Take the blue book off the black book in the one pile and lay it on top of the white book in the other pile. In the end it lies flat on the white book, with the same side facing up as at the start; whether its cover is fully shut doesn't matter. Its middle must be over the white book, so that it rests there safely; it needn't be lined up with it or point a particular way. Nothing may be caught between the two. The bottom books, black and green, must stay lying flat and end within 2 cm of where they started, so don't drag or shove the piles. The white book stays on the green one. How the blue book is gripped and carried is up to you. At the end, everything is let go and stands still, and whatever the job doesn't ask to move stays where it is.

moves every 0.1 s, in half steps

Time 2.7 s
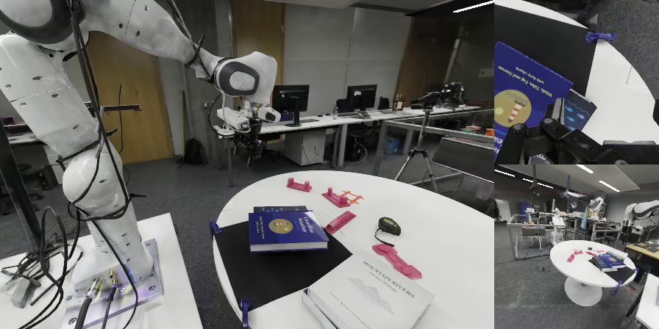C521 R494564420476597508447480583087e406464366

R506508490498520501500
R512516482496540501500
R519526472494564502500
R523532465494578502500
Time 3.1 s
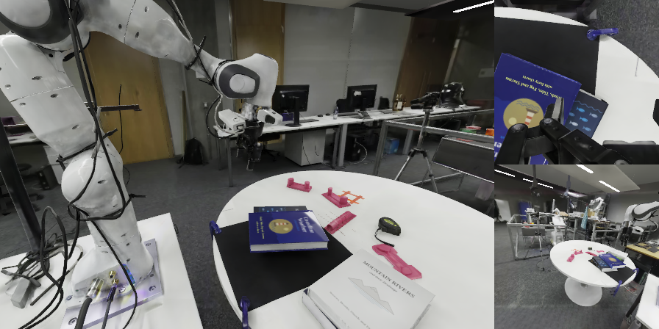C521 R496567417478597509464483592087e406464366

R527538462495594504500
R526542460497606505500
R528544459498614509500
R526544460499618511500
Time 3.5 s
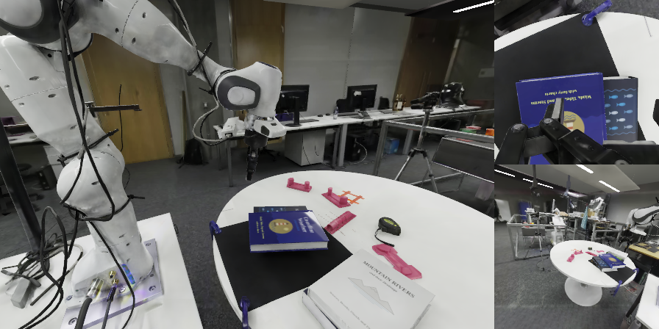C521 R501573410482597516515486598087e406464366

R526544460499620513500
R527544462500622515500
R527544462503622518500
R527544462505622519500
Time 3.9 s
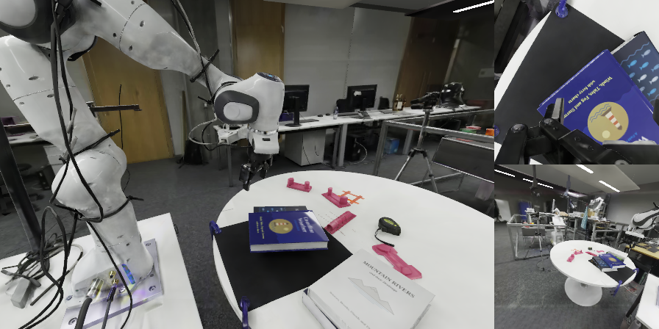C521 R505580404488596524569490572087e407464366

R529546461508620523500
R529546463509620525500
R529546463512618528500
R530548465512618530500
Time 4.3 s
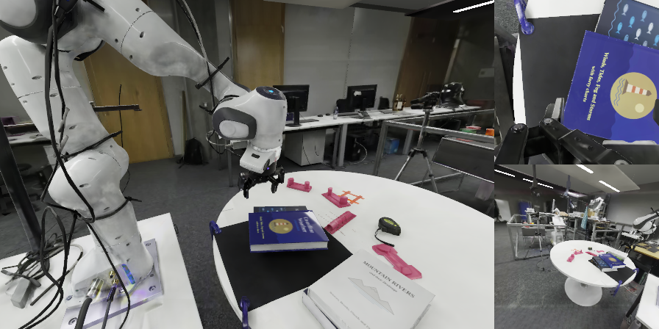C521 R509586397494594533598499520087e410465366

R530548465515618533500
R530550465518618535500
R528550465520616536500
R528552465523612537500
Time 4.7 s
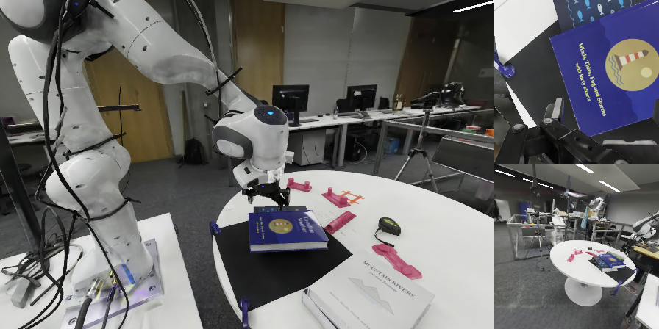C521 R513594392501591543592516463087e416465366

R528550467525608537500
R528550467527602538500
R527550470529596538500
R528550472530590535500
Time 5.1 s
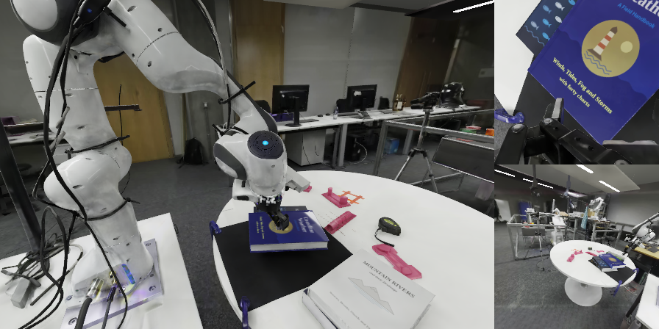C521 R516601387509585552558538428087e424467366

R530548473532582533500
R533548476532576533500
R533546478535566530500
R533544485536560525500
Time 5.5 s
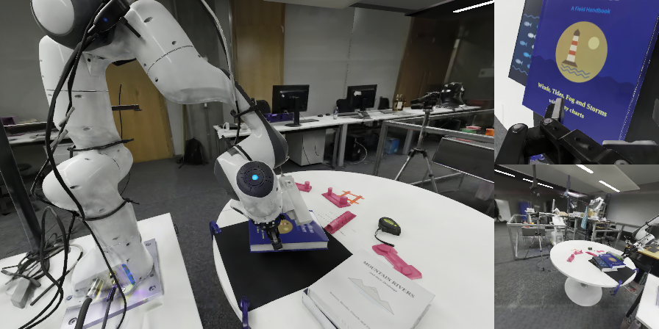C521 R518609383517579559522555420087e432469366

R532544489541550520500
R531544492541544514500
R529544494539532506500
R528542495536522496500
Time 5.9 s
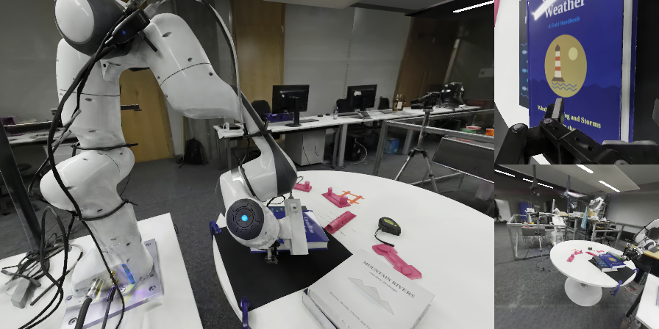C521 R520616382525569568501570428087e442473364

R526536497530514490500
R525532499525510487500
R523518500518506489500
R521506501512504491500
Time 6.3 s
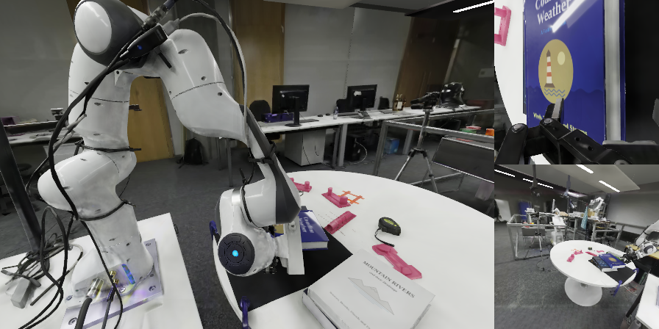C521 R520622381530562573499576436087e449478362

R521496502508502492500
R519490503507502494500
R517490502507502494500
R515490502507502494500
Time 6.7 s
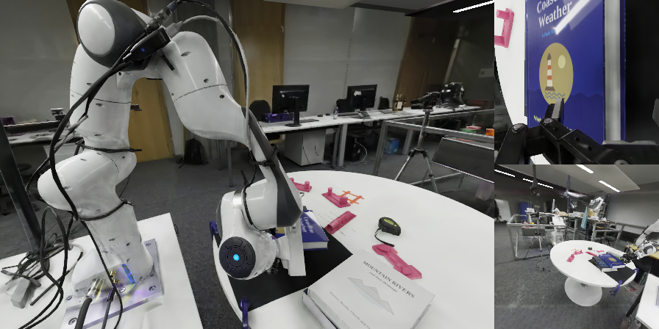C521 R522621382531560574500578437087e450479362

R511494501505502495500
R506498498
hold
hold
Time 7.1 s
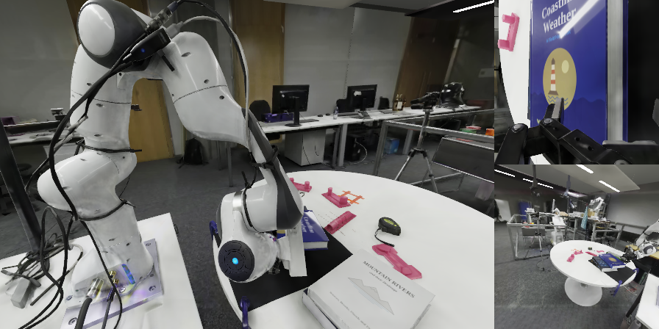C521 R523621382533558575501579438087e451479362

hold
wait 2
R506506513504500501500
R511510526506500500500
R516520537509500502500
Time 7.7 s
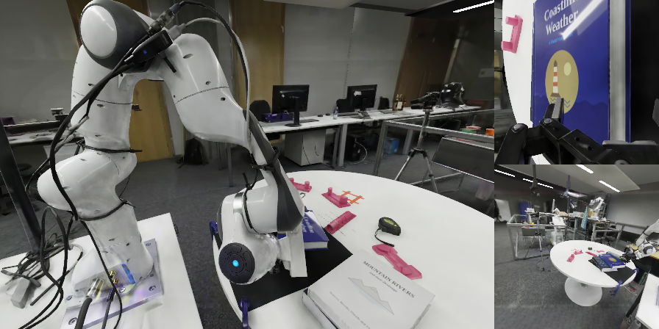C521 R524621382533557575501580440087e452480362

R518526545509498502500
R518528549511498501500
R518526551509498502500
R514522544509498502500
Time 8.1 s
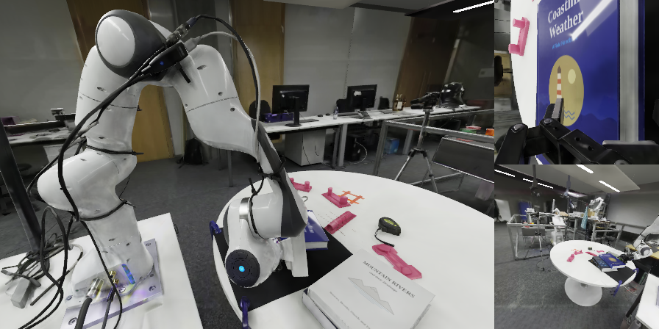C521 R526624389533552579501583445087e457483362

R512518538507498502500
R507514527
R505510519
R502504514501498502460
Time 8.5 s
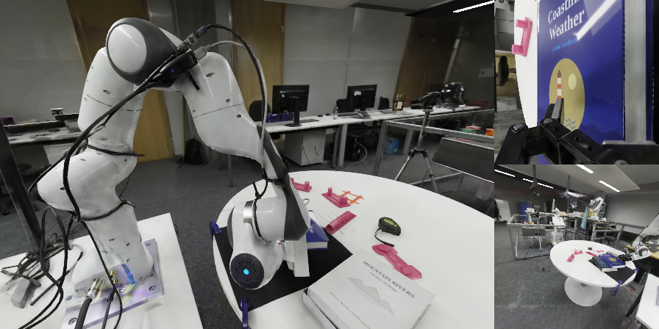C521 R528625392533550580501585447085e459486363

R501500510501498502460
R498496509501498502460
R498494509502498501460
R496488507505498503460
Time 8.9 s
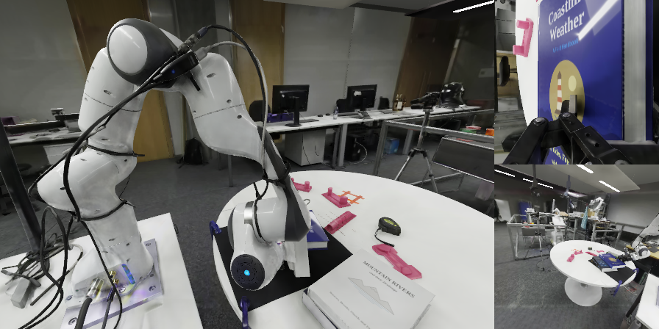C521 R528625392533549581501585448062e460486363

R496478509507498502460
R496468509511498501460
R496458509513498503460
R497448511517498502490
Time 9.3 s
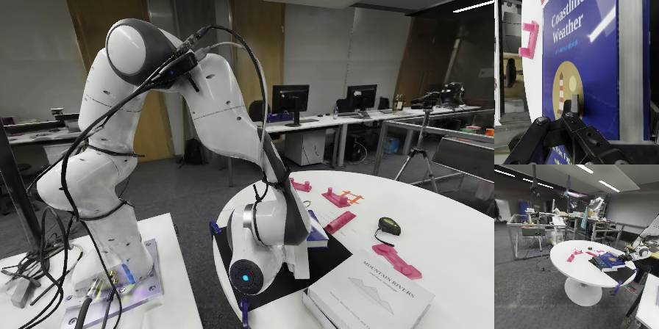C521 R528624391534546582501587451058e460486362

R495442514518496504460
R495438518519496503460
R493434521519494503460
R493430527519494503460
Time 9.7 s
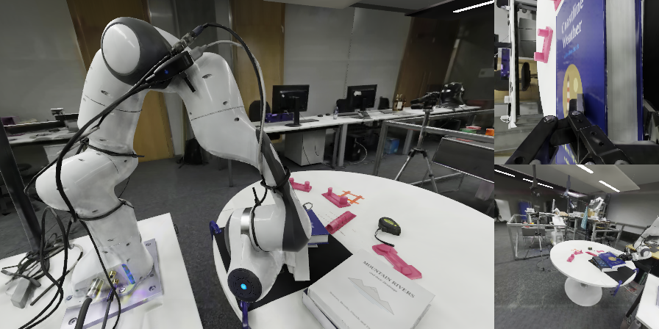C521 R529620391536539585501591458048e459486360

R491426529520492505460
R491422529516492504460
R489418528511492503460
R488418526507492504460
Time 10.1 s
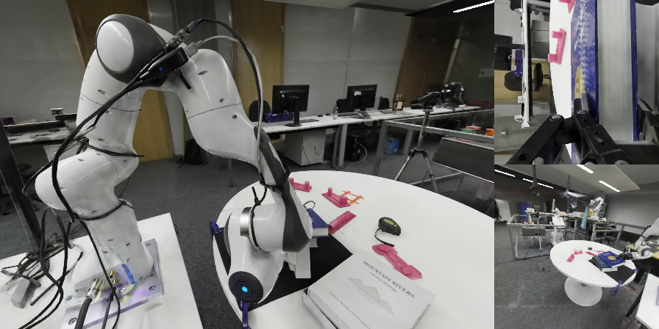C521 R529615392535534587501593464041e458485359

R488418524505492505460
R487430520503492503461
R486444518503494503462
R486450516503496503463
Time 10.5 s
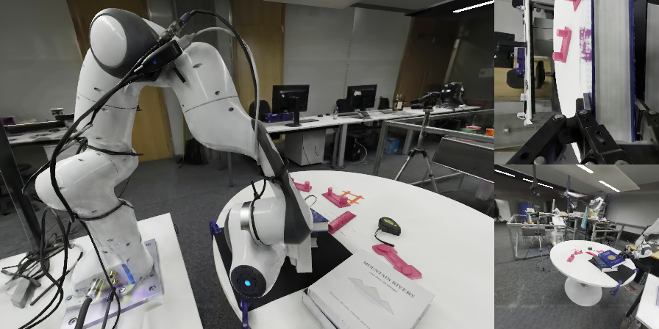C521 R529611393534533588501593464038e456483359

R486450516503496503463
R486450516503496503490
R486450516503496503490
R488450516503496503490
R495452512
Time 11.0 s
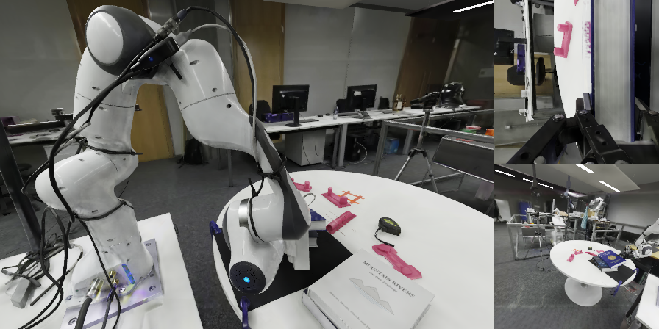C521 R527610394532534589499593464038e454482360

R504458507
R509468502
R513476501503502495490
R513482501505500495490
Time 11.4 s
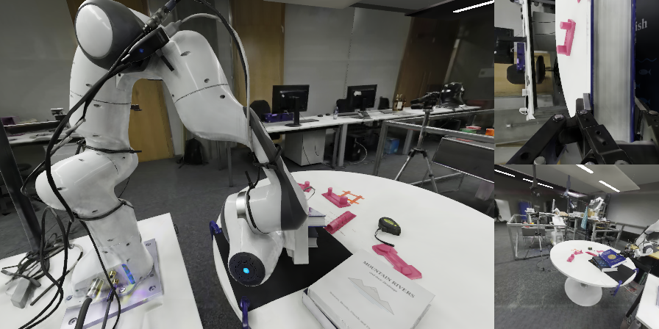C521 R526606395531535588499593464038e451479360

R513488501505500495490
R510494499
R508496500
R508496500
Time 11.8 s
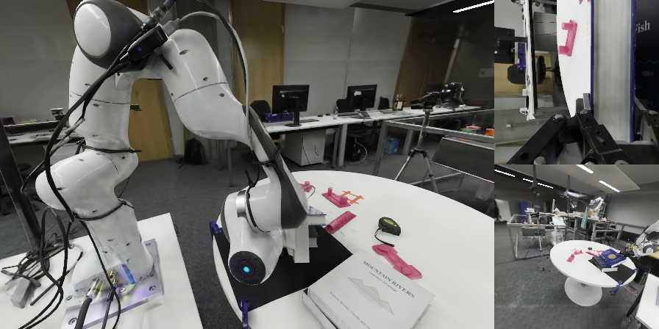C521 R527605395531534589499593464038e451479360

R508496500
R508500500
R508502498
R506506498
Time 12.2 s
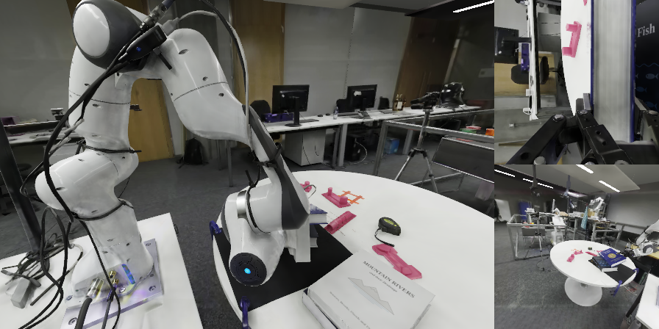C521 R527604395532533589501594466038e451479360

R504508499
R502508501
R501506502
hold
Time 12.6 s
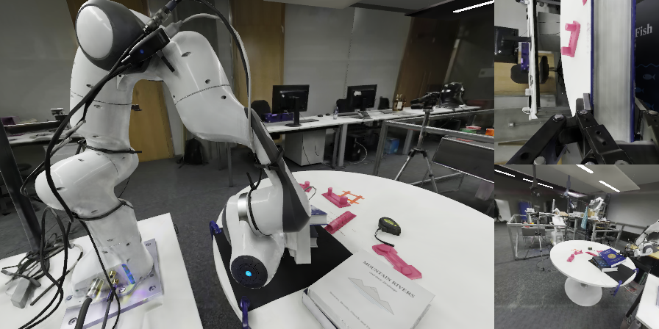C521 R527605395531532589501594466038e452480360

hold
R502496499
R502496499
hold
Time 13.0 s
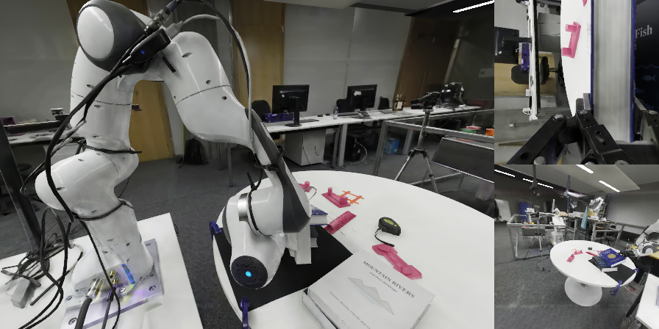C521 R528605395532532589501594466038e452480359

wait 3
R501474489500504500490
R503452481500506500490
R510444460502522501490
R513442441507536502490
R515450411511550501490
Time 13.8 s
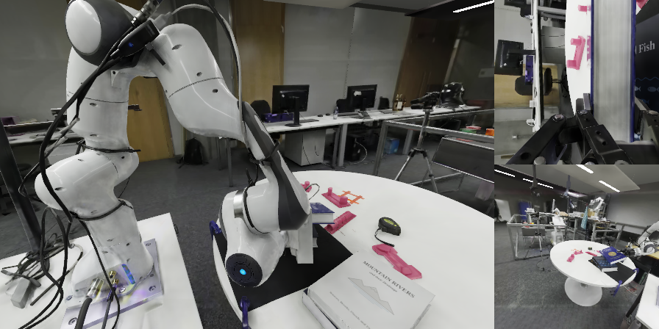C521 R531600390541530587499595468038e448478358

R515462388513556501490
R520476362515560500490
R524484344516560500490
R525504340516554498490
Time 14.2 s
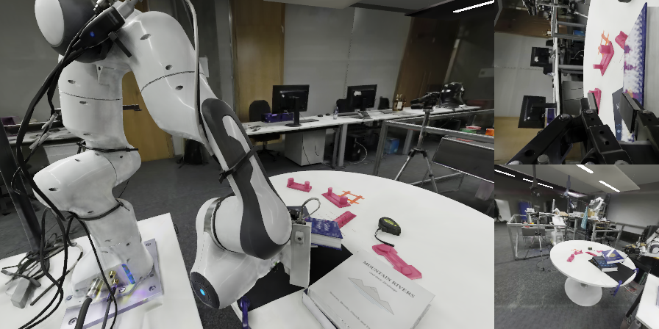C521 R539588369567515573498598481025e444476354

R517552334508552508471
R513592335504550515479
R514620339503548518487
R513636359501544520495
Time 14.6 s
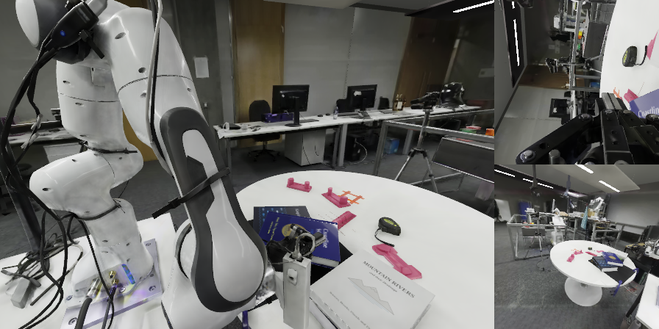C521 R545584343585504552501600490000e444477348

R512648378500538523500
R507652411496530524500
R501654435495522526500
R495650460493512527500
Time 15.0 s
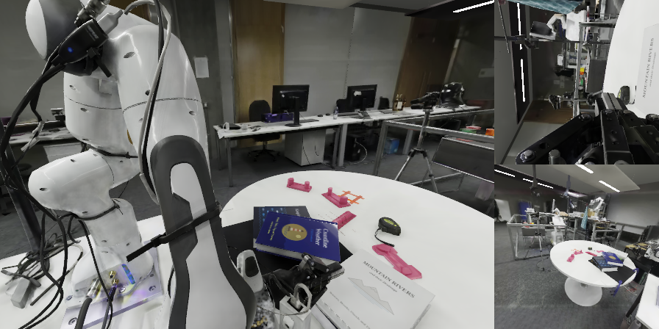C521 R549590327593501537501600495000e450482344

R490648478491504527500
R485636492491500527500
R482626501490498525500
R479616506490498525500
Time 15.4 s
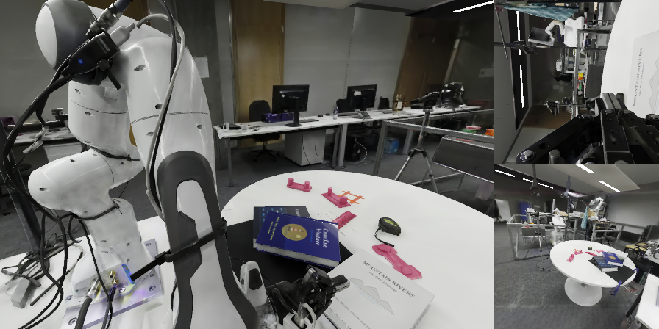C521 R550594324594502535500600495000e453485342

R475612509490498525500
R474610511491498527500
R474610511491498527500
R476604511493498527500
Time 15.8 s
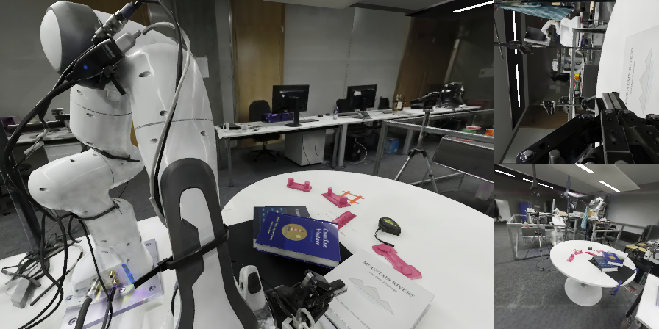C521 R549599324594505535497600494000e455487342

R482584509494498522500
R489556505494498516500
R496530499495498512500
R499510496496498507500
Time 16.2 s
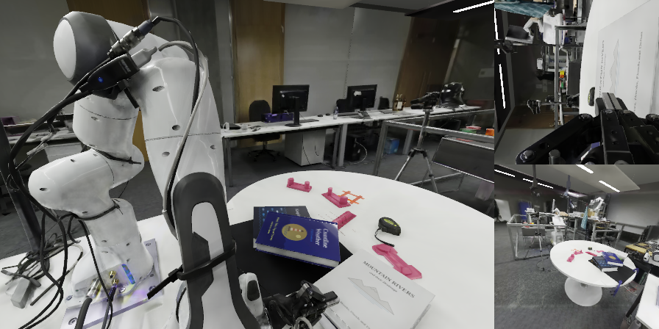C521 R547608326593512535490599491000e458490342

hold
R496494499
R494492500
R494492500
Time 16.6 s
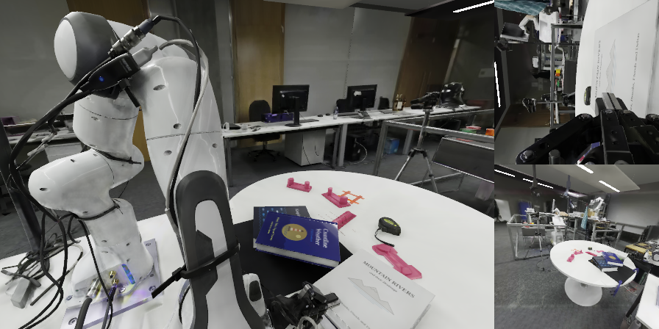C521 R548609325592514536489599490000e458490342

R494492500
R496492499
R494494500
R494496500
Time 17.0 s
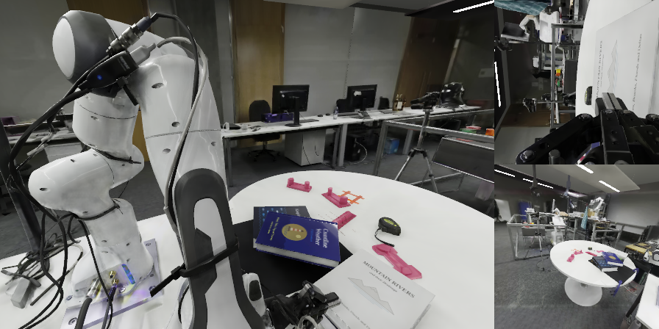C521 R547608325592514536489599490000e458489342

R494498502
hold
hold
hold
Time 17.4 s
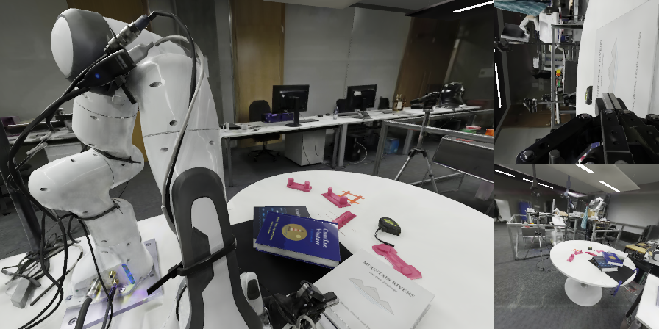C521 R547608325592514536489599491000e457489342

hold
hold
R481496515498498501530
R463492533496496501530
R441492564489486505540
